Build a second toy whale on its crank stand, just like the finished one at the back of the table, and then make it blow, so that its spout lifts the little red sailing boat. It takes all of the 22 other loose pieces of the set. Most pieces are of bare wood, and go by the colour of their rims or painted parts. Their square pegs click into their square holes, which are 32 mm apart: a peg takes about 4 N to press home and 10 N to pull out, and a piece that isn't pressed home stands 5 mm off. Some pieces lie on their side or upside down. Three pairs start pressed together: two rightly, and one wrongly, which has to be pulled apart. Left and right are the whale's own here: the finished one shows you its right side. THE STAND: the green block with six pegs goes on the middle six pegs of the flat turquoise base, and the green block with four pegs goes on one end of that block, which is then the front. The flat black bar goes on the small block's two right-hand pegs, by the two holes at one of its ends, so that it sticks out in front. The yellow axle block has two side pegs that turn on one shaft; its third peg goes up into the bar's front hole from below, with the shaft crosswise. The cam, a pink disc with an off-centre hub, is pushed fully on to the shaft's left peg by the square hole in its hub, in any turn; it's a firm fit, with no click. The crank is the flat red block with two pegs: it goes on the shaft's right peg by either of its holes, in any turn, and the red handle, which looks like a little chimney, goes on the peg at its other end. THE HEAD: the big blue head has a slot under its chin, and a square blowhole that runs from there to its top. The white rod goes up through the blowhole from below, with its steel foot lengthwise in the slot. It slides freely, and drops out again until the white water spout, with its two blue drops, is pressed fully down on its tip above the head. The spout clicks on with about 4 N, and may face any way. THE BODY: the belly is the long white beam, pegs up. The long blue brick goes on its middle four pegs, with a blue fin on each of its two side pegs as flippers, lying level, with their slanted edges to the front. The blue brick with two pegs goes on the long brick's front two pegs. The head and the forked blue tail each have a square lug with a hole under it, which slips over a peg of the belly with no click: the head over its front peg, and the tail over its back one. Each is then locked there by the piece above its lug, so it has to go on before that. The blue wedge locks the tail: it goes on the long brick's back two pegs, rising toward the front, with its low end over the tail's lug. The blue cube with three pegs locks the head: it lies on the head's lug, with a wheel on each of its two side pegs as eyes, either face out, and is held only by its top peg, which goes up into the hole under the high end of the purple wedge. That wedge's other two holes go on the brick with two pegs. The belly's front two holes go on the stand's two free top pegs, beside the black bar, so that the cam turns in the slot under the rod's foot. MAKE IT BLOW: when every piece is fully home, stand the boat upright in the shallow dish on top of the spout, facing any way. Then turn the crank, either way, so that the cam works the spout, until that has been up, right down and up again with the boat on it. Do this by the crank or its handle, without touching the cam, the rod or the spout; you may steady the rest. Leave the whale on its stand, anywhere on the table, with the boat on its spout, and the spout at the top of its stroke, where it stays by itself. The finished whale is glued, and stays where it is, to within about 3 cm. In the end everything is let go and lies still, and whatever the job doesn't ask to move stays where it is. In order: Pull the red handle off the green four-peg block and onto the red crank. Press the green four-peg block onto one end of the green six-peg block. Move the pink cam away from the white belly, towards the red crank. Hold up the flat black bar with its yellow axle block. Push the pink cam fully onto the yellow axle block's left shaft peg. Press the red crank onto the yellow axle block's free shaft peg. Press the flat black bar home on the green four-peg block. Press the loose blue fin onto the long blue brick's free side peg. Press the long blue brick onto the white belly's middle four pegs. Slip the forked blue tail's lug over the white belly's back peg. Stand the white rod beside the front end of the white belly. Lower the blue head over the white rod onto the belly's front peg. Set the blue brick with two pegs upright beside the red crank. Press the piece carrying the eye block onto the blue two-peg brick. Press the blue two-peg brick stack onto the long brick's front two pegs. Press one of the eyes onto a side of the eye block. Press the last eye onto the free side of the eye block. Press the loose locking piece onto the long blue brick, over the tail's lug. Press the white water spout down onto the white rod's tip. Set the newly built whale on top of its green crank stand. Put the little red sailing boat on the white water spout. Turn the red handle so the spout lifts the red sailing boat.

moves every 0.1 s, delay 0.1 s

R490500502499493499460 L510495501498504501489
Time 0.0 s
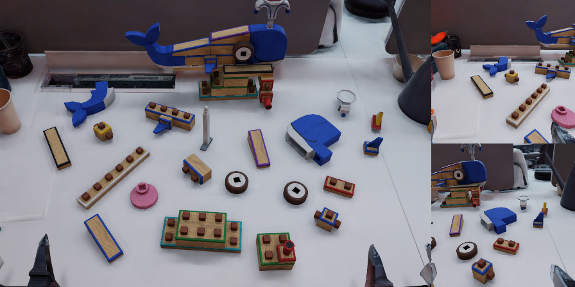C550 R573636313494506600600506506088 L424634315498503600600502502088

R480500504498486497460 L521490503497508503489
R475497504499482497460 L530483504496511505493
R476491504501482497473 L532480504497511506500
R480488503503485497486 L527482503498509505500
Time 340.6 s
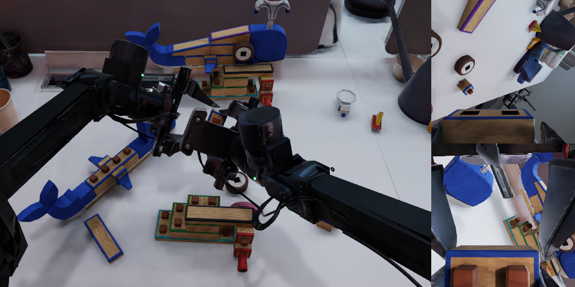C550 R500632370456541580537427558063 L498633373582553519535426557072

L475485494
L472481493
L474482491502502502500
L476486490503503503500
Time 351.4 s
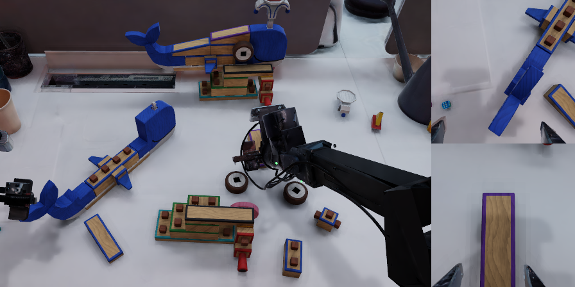C550 R528668386485572568598501520046 L414638336505582557600500492072

R501496506
R501495505
R501495504
R501495504
R501495504
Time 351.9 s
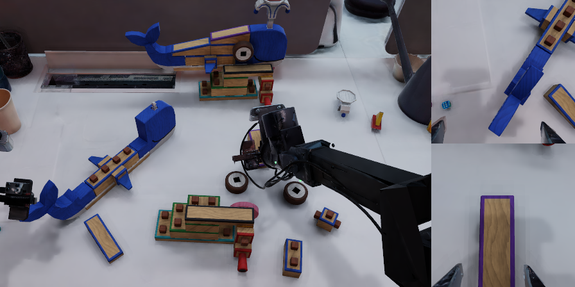C550 R528668387485572568598501520046 L414638336505582557600500492072

R501496503
R501497502
R501498502
hold
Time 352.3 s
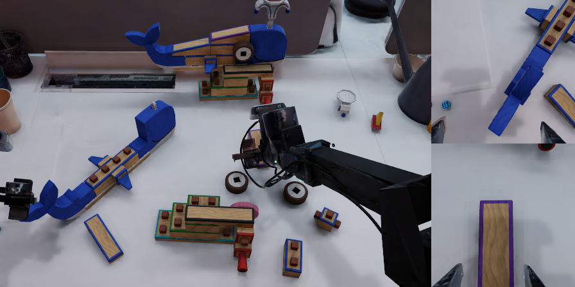C550 R528668388486571569598501519046 L414638336505582557600500492072

hold
hold
hold
R498507507
R497514514
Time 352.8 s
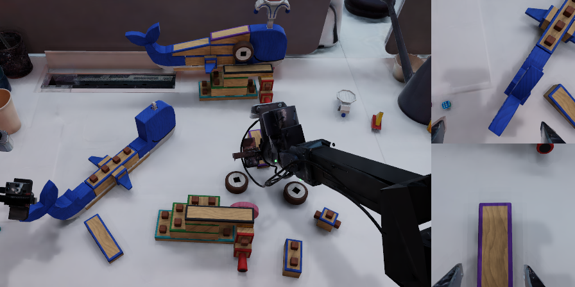C550 R528667389486570570598501519046 L414638336505582557600500492072

R497517514
R498516512
R498510510
R498508508
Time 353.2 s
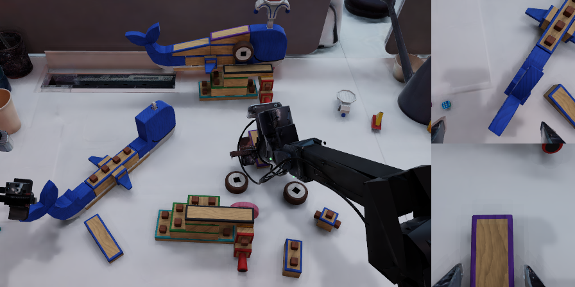C550 R527673394486570570598501518046 L414638336505582557600500492072

R498506504
R498504502
R498501501499499500473
R498501501500499500473
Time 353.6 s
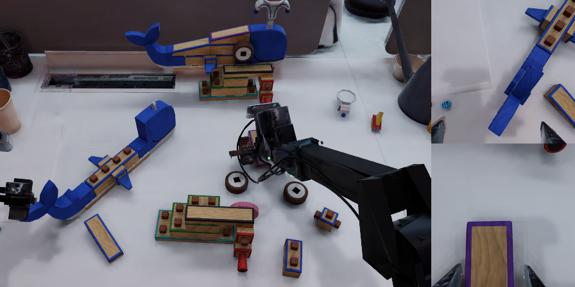C550 R527674396486570570598501518035 L414638336505582557600500492072

R499502499499499500484
R499503498499499500488
R499502498499499500488
R500502499499500500488
R500490498
R501478497
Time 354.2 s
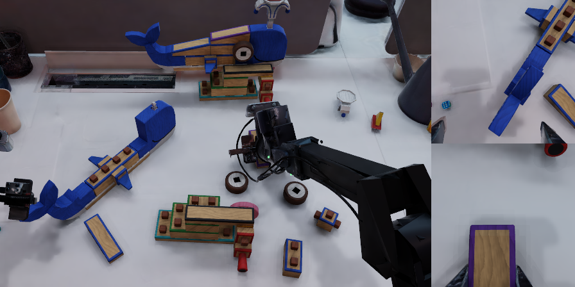C550 R527674396486571570598501518031 L414638336505582557600500492072

R507473485498505500490
R513469478499510501490
R514473476499513501490
R516484473498514501490
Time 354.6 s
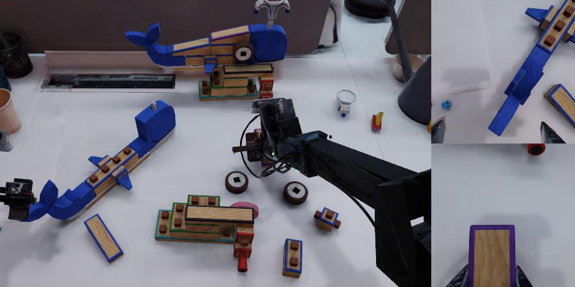C550 R530665389492573568599502510031 L414638336505582557600500492072

R519490468497515501490
R521490466498515500490
R514490479500511500490
R513491479501511500490
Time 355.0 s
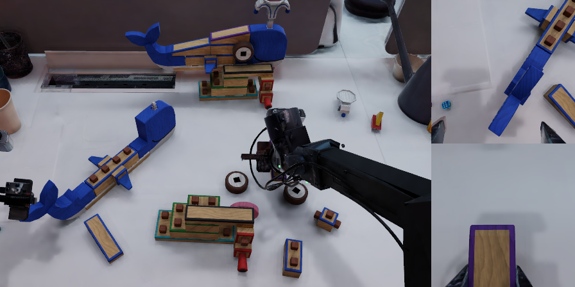C550 R536663377502575566600502495031 L414638336505582557600500492072

R517492473500513500490
R520490467500515500490
R514491479501511500490
R515493479502511499490
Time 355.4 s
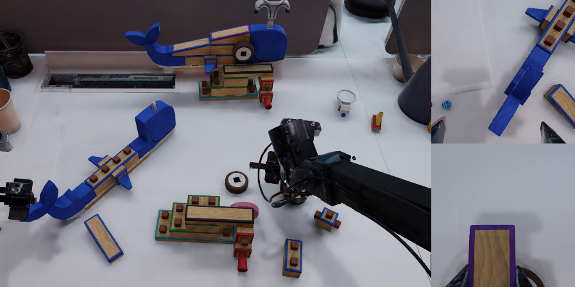C550 R542661367511576564598502481031 L414638336505582557600500492072

R518493472502512499490
R521490467502514499490
R515491479502511499490
R516494478503511498490
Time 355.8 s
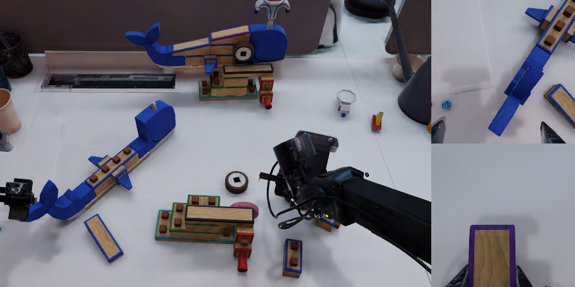C550 R547659358520575563595501469031 L414638336505582557600500492072

R518495472503512498490
R519493470503513498490
R514493481503510498490
R513497484503508498490
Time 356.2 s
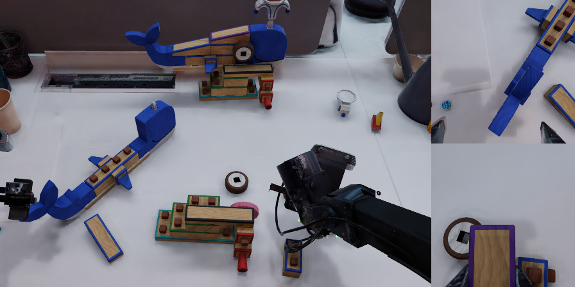C550 R552658348528574561591501458031 L414638336505582557600500492072

R513500484503507498490
R512499485503507498490
R509498489504506498490
R507497492503505498490
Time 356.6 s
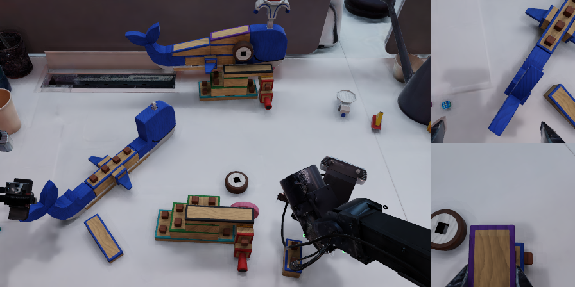C550 R556659343532573561588501452031 L414638336505582557600500492072

R506500496502504498490
R505502498502503499490
R505505498502502499490
R504505499502502498490
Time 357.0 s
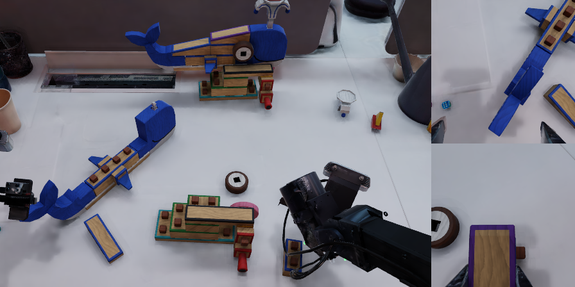C550 R556661341534572561587501451031 L414638336505582557600500492072

R504505500502502498490
R504503500
R503500500
R503498501
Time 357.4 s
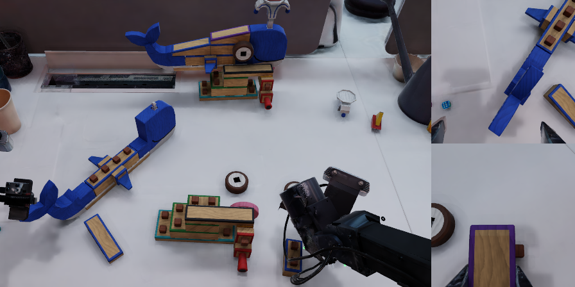C550 R557663341534572561587501450031 L414638336505582557600500492072

R503498500
R503498500
R503498500
R502499500
hold
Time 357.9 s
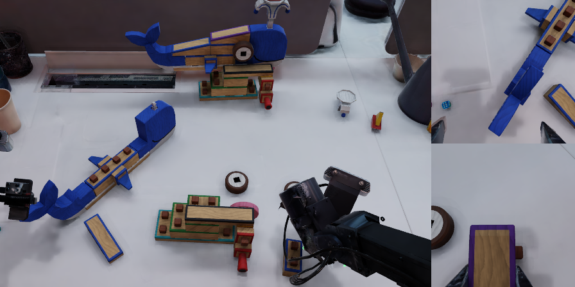C550 R557662341535571561586501449031 L414638336505582557600500492072

hold
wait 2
R501500499
R501501499
R500502500
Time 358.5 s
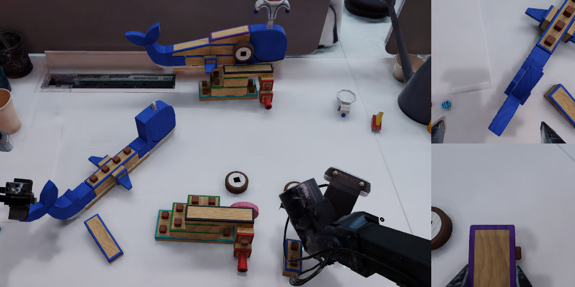C550 R557663341536571561586500449031 L414638336505582557600500492072

R500501501
R500502500
R500503500
R500504500
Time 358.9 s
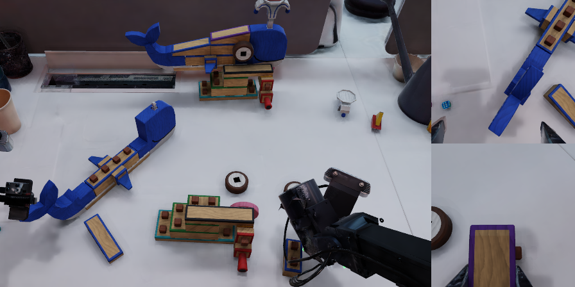C550 R557663341536570561586500449031 L414638336505582557600500492072

R500504500
R501504500
R500505500
R500505500
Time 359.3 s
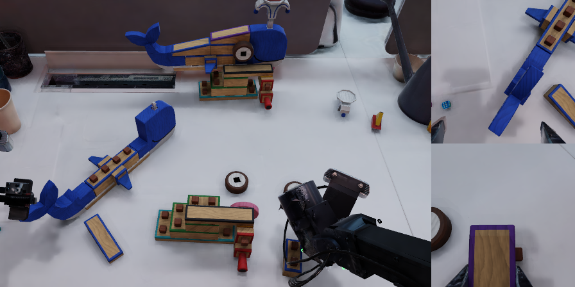C550 R557664341536570562586500449031 L414638336505582557600500492072

R500503500
hold
hold
hold
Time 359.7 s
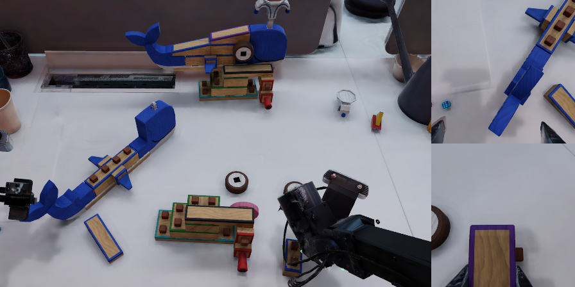C550 R557665341536570561586500449031 L414638336505582557600500492072

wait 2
R499508497498499501490
R499514493496499501490
R499516491494498501490
R498518488492497501490
R498518487491497501490
